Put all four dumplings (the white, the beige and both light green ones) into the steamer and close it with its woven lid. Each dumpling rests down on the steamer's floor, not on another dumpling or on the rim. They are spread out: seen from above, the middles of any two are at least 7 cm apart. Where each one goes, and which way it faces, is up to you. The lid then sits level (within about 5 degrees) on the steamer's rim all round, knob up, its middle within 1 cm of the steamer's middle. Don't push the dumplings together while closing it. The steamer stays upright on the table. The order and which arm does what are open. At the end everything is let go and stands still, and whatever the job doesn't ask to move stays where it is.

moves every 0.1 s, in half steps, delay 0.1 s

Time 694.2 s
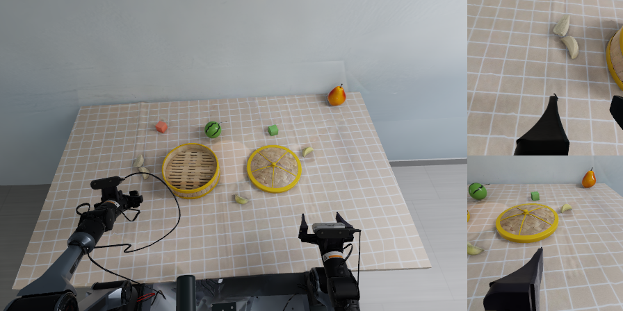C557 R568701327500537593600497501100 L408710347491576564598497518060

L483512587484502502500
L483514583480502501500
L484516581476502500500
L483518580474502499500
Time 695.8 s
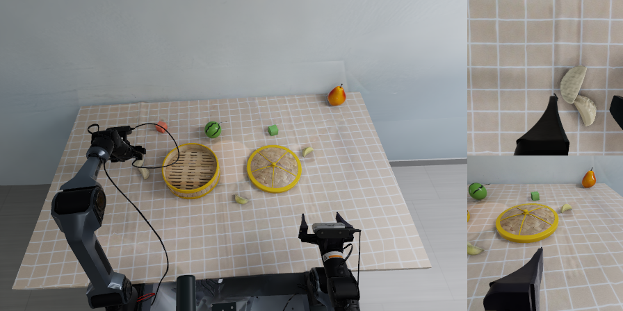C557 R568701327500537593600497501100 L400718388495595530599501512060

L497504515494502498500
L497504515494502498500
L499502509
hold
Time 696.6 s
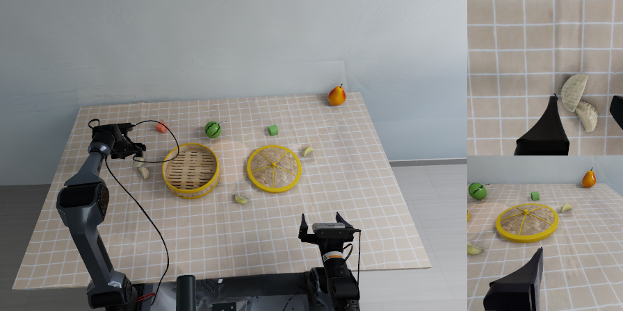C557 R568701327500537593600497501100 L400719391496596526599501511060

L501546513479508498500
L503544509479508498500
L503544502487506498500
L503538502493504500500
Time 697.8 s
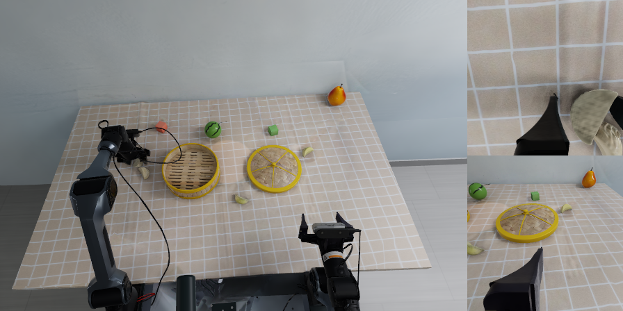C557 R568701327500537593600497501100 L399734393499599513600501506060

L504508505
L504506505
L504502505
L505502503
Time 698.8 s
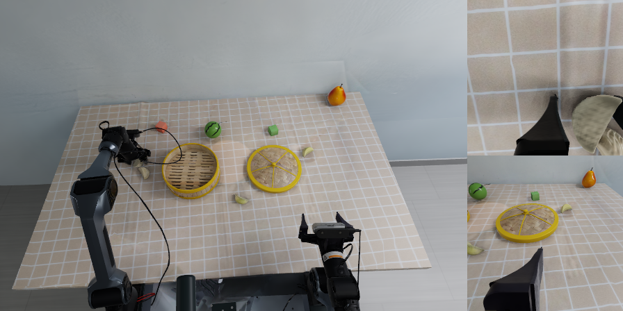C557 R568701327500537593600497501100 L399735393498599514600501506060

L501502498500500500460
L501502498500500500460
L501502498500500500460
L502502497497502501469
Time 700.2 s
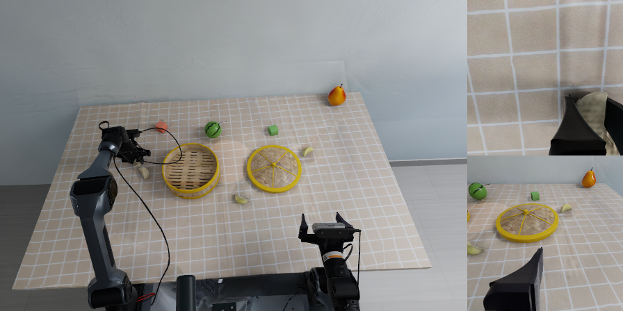C557 R568701327500537593600497501100 L399735393499599514600500506029

L561392478511512502490
L589392471513518502490
L603402465511520502490
L596424465509518501490
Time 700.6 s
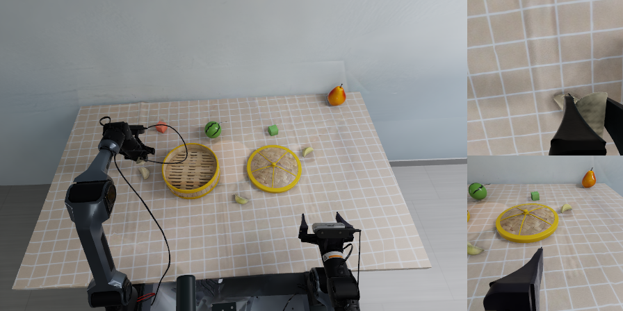C557 R568701327500537593600497501100 L411721388500599516600500498029

L583438469509516501490
L571448473508516503490
L547460483506510502490
L548466482506510502490
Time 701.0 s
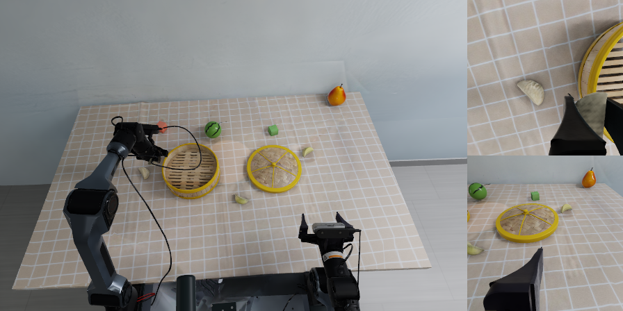C557 R568701327500537593600497501100 L426712382503598518599500487029

L556468477506512502490
L569468472503516502490
L553470482506512502490
L551486479501512503490
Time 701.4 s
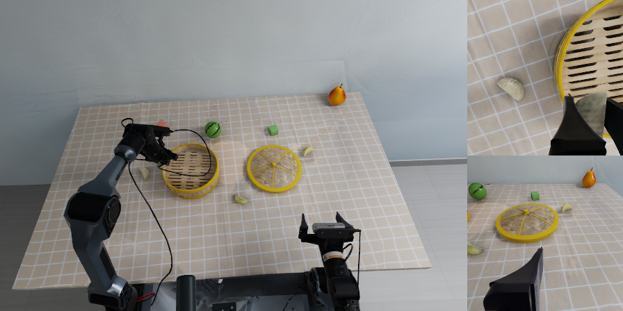C557 R568701327500537593600497501100 L436709378504598518598499479029

L554502474498514503490
L542504480498512503490
L532524481495510504490
L521540483494508506490
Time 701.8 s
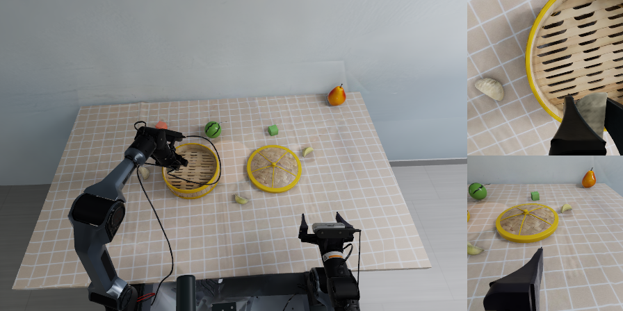C557 R568701327500537593600497501100 L445711373505599515596499471029

L515542488494506506490
L507544497495502504490
L499538504498500503490
L496534507498500503490
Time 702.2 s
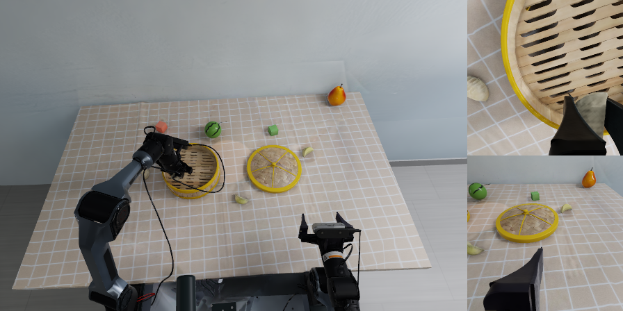C557 R568701327500537593600497501100 L447718370503600507595499468029

L497528508
L496522509501500503490
L496518509
L498514511503500502490
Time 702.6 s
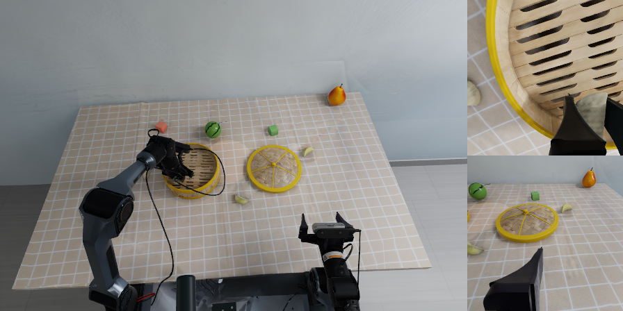C557 R568701327500537593600497501100 L447724369502600504595499468029

L498512511503500502490
L498512511502500501490
L496514509
L498508511
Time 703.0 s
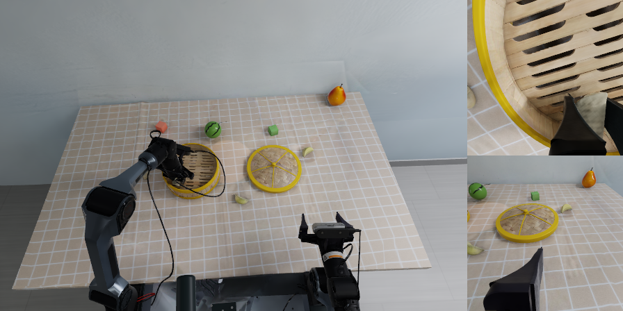C557 R568701327500537593600497501100 L447727368502600502595499468029

L497502512
L496496514
L496494514
L497494512
L497496512
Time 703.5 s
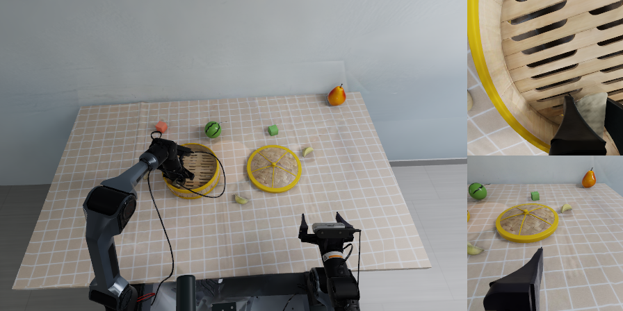C557 R568701327500537593600497501100 L447728368502600502595499468029

L496496509
L498496506
L499496504
L501496503
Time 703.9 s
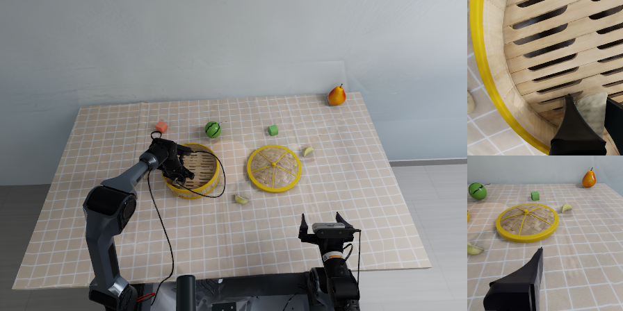C557 R568701327500537593600497501100 L447728369501600503595500467029

L501496503
L501496503
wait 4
L498500499499500502514
L498500499499500502514
L498500499499500502512
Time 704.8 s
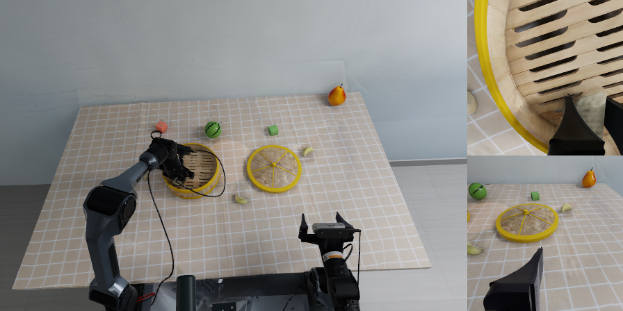C557 R568701327500537593600497501100 L447728370501600504595500467036

hold
hold
hold
hold
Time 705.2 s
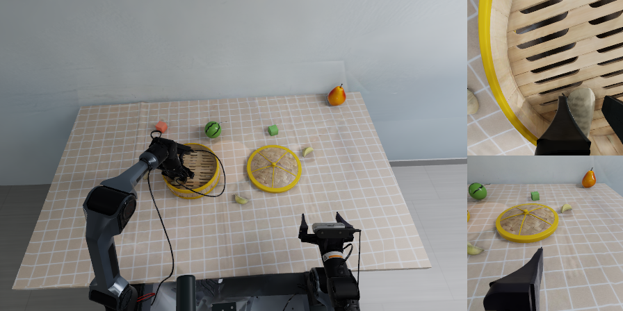C557 R568701327500537593600497501100 L447727370501600504594500467042

L498484499503500499500
L498466499506500499500
L490442501509496497500
L482424502512494496500
L457428507515488496500
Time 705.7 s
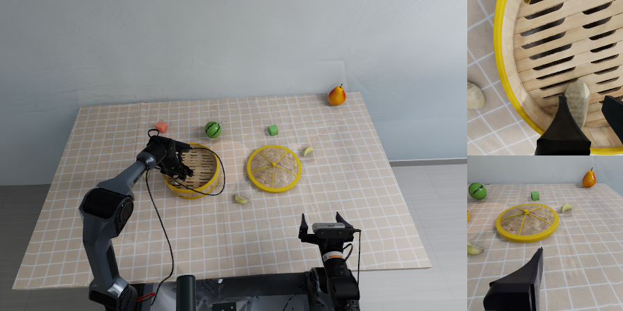C557 R568701327500537593600497501100 L446722370502600508595501468042

L433434513516480494500
L417458516515476496500
L412480516511474498500
L414494517509474497500
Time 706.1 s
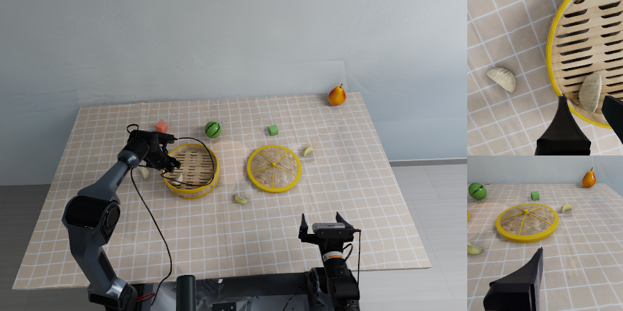C557 R568701327500537593600497501100 L435712373502599516598501478042

L442498514507482497500
L444504515509482497500
L437508518509480497500
L431512521511478498500
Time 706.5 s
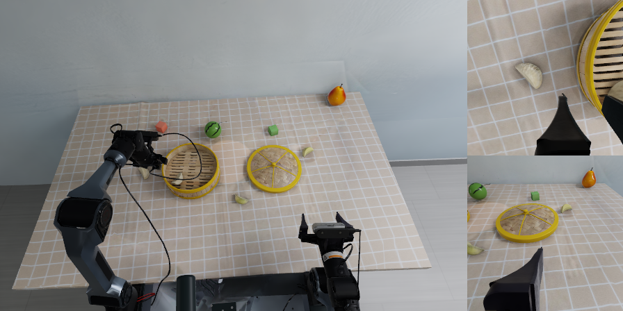C557 R568701327500537593600497501100 L424712375500598519599502490042

L443510517508482498500
L454520515507486497500
L463530512504490498500
L468534512504490498500
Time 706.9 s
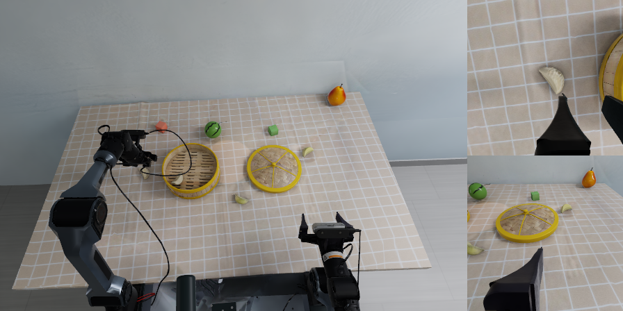C557 R568701327500537593600497501100 L414713378498597524600502500042

L472532510504492498500
L483524508502494497500
L491522506
L497524505
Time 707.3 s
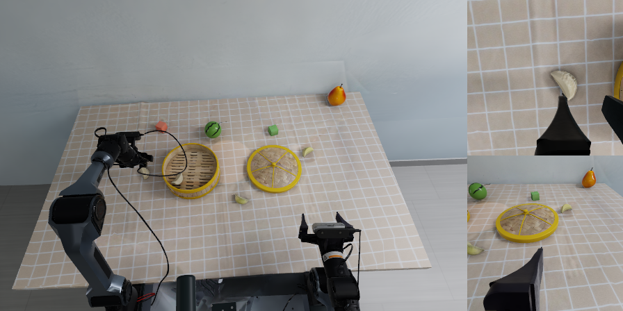C557 R568701327500537593600497501100 L409717379497597525600502504042

L498524506
L498526503
L498526503
L498526503
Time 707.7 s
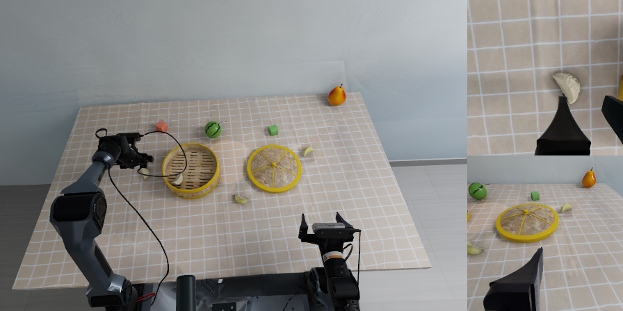C557 R568701327500537593600497501100 L409719380498597525600501505042

L498520503
L501514503
L502510501
L502508501
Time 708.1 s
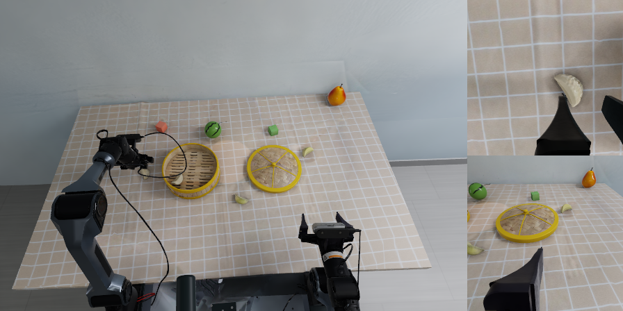C557 R568701327500537593600497501100 L408721380498597525600501505042

L502508501
L502508501
L501506498
L501504498
hold
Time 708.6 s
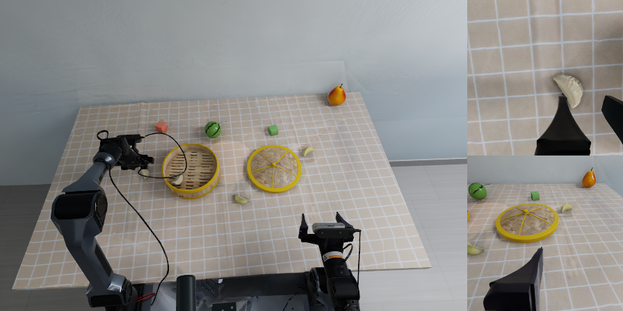C557 R568701327500537593600497501100 L409722380498597525600500505042

hold
hold
L497502501502486497514
L496504502502474494514
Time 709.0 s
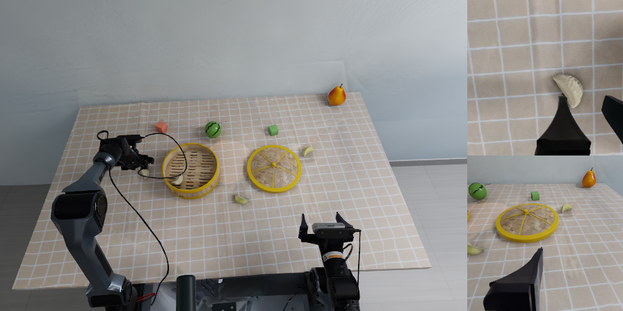C557 R568701327500537593600497501100 L409722380498597525600500505046

L496508502504462491507
L497510505502458489500
L497520505502458489500
L496526507502460489500
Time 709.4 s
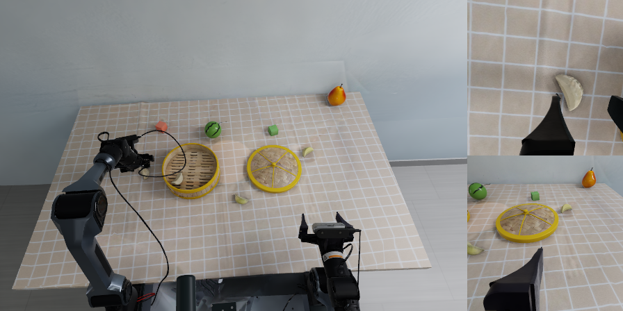C557 R568701327500537593600497501100 L408724380498596526597495523056

L497534508503470492500
L498534506502480497500
L498532506501488498500
L499526504500492500500
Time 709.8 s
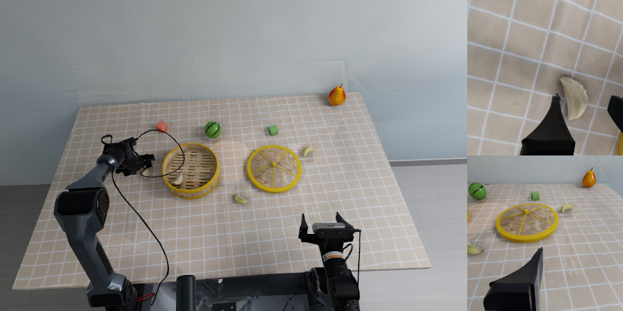C557 R568701327500537593600497501100 L408729381498596527592491538056

L501520506
L502518504500496500500
L501518503
L501518503500496500500
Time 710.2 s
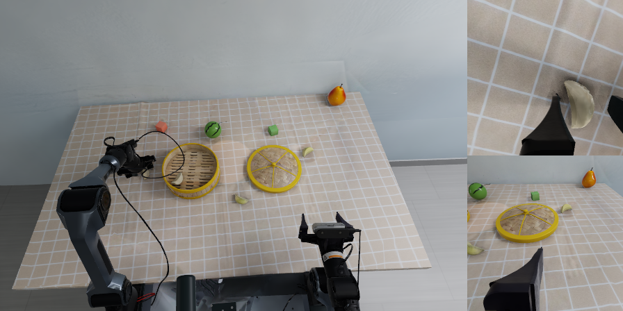C557 R568701327500537593600497501100 L408733382498596527591491541056

L501516503
L501510503
L502506501
L503506499
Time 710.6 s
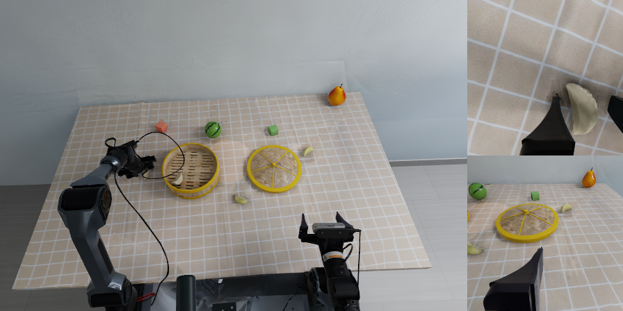C557 R568701327500537593600497501100 L408734382498596527590490543056

L503506499
L501506498
L501506498
L501506498
L501506498
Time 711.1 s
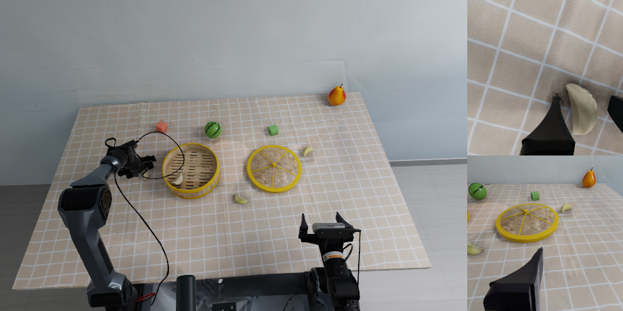C557 R568701327500537593600497501100 L408734382497596528590490543056

L501506498500500500460
L501506498500500500460
L501502498500500500460
L502500497498500499474
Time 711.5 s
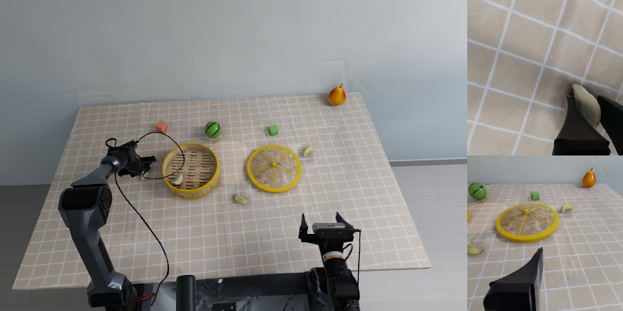C557 R568701327500537593600497501100 L407735383497596528590490543026

L502500497498500499475
L502500497498500499476
L502500497500500500476
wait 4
L504474493
L507446490498498499490
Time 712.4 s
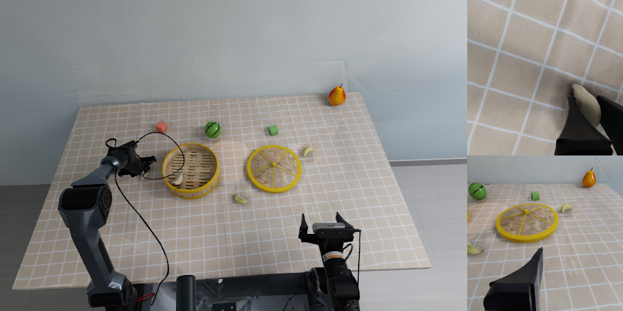C557 R568701327500537593600497501100 L407735383497596528590490543025

L529414493500492500490
L548384503503484502490
L575376521509476504490
L589380529514470504490
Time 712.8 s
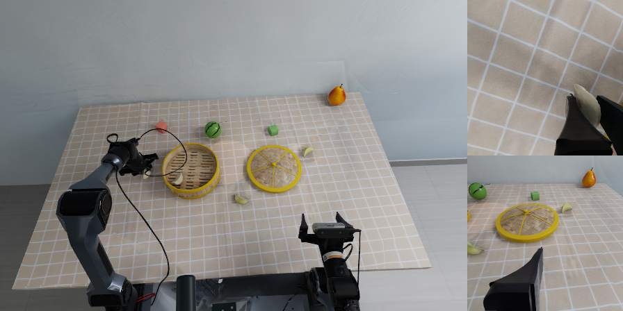C557 R568701327500537593600497501100 L414725380496597524587492548024

L586400526515468503490
L578416524515468503490
L569426522516468501490
L543446519513478502490
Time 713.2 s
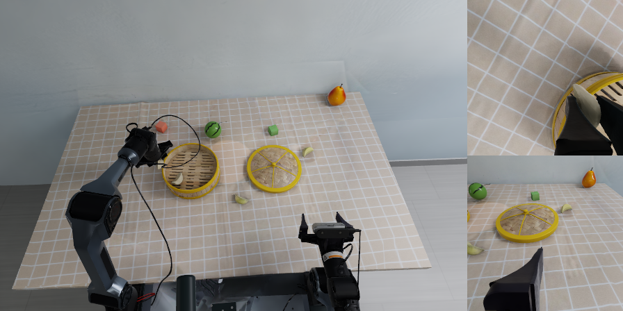C557 R568701327500537593600497501100 L429712383489596528578491562024

L546460521515476503490
L555468525515472503490
L551472525513474502490
L544482525512478501490
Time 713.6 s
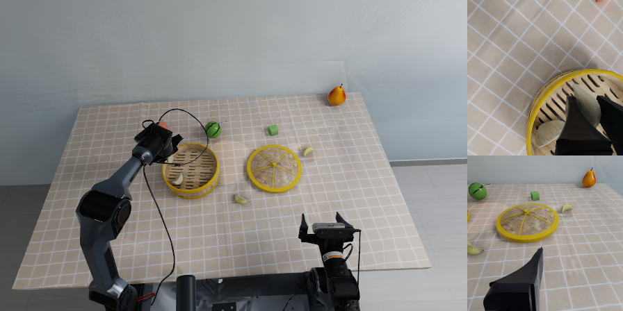C557 R568701327500537593600497501100 L438708385483594531569489571024

L533496522512480501490
L527522525508480503490
L524538526506482502490
L513530523503488502490
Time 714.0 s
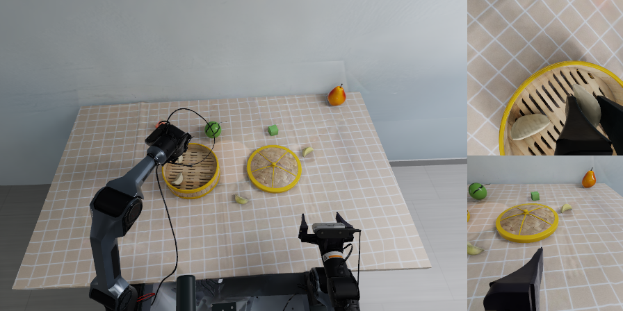C557 R568701327500537593600497501100 L445712388479593531561488578024

L503524521503492502490
L500518522
L497514522504498501490
L500512522
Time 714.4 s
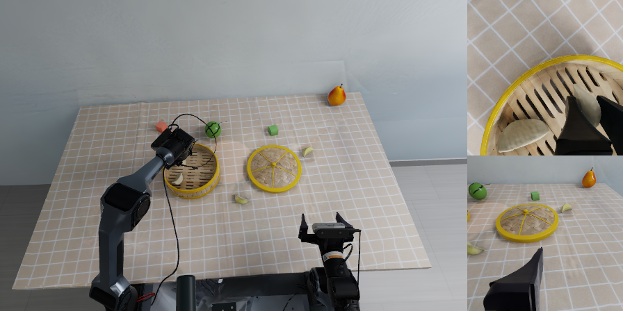C557 R568701327500537593600497501100 L445720388476593528557491581024

L498508521503500499490
L498502521
L496498521
L496498521506500499490
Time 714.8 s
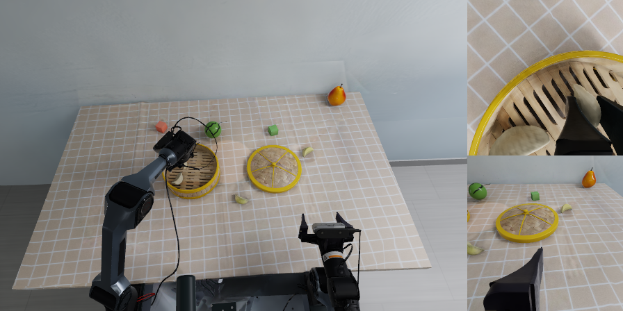C557 R568701327500537593600497501100 L446725389475593526557493582024

L497498519
L497500519
L498492521507500497490
L497486519507500497490
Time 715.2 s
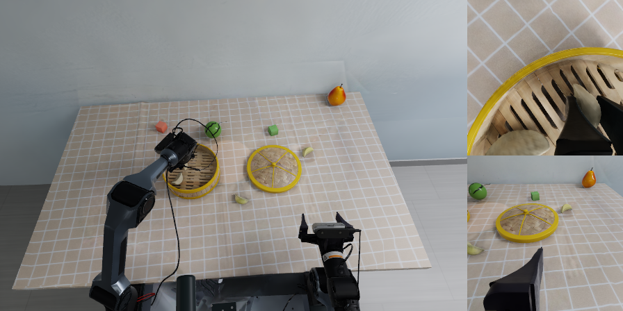C557 R568701327500537593600497501100 L446728389475594525558494581024

L495484518506500499490
L495484518506500499490
L496484517506498499490
L494484516506498499490
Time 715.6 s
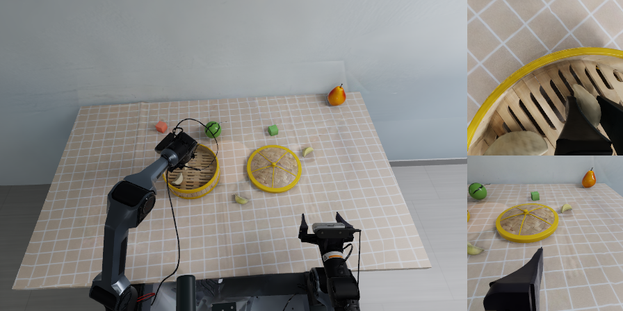C557 R568701327500537593600497501100 L446728389475593526558493581024

L496486514
L496490509
L498492503
hold
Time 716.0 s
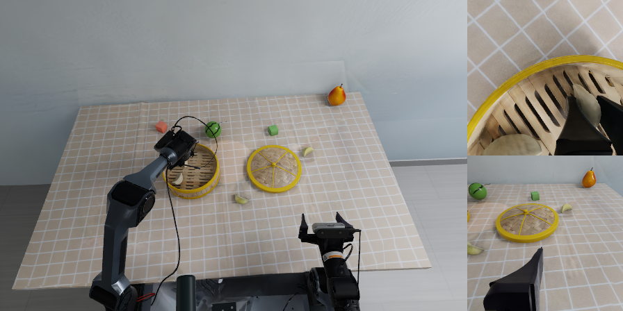C557 R568701327500537593600497501100 L446726391476593527557491582024

hold
L500498500502500501514
L500498500502502501514
L500498500500502500512
hold
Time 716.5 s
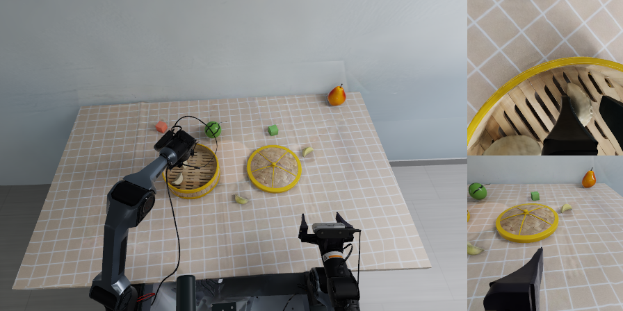C557 R568701327500537593600497501100 L445726391475593528557491581037

hold
hold
hold
L503490495
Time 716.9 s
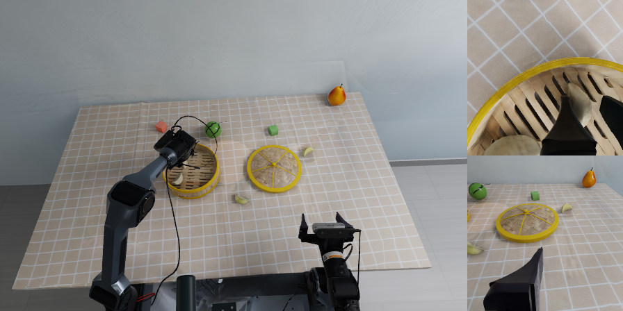C557 R568701327500537593600497501100 L445726391475593528557491581037

L508478491
L522470481501500496500
L533464472500498493500
L555466457498500489500
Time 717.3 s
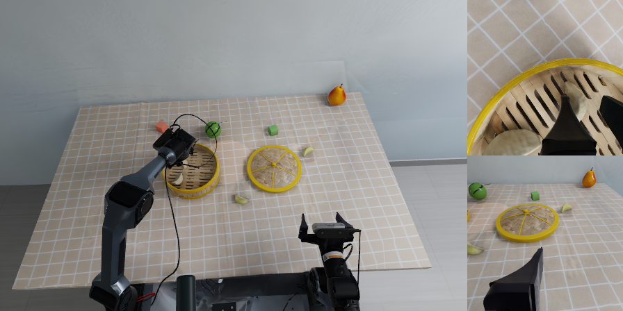C557 R568701327500537593600497501100 L446722391477593529557489581037

L571470449497500486500
L567478451497498486500
L567482451497498486500
L568484449496498485500
